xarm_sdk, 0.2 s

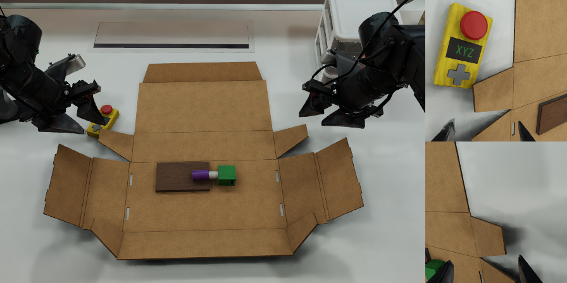R 505 -198 72, 17 46 -87, -1 -88 -47, 51. L 491 222 70, 9 -46 -88, 2 -89 46, 50. Camera 11 -7 698, 58 0 -82, 0 -100 0
right.set_servo_cartesian([504.9, -197.8, 71.8, -151.7, -8.3, -5.2])
right.set_gripper_position(490)
left.set_servo_cartesian([491.2, 222.2, 70.2, 152.3, -4.1, 3.2])
left.set_gripper_position(482)

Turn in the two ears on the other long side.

right.set_servo_cartesian([507.8, -179.9, 39.5, -150.8, -7.7, -3.7])
right.set_gripper_position(485)
left.set_servo_cartesian([491.0, 207.5, 38.4, 151.0, -4.0, 2.5])
left.set_gripper_position(481)
